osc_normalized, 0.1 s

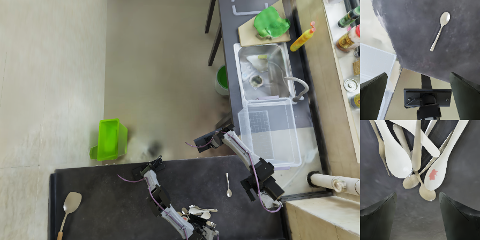R 377 -100 85, 9 13 -99, 74 -67 -2, 60. L 278 280 296, 47 0 -88, 3 -100 1, 87. Camera -5 -1 1348, -16 7 -99, 41 91 0

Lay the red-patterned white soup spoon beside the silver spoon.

[0.006, -0.025, 0.003, 0.004, 0.005, -0.044, -0.39, 0.000, 0.000, 0.000, 0.000, 0.000, 0.000, -1.00]
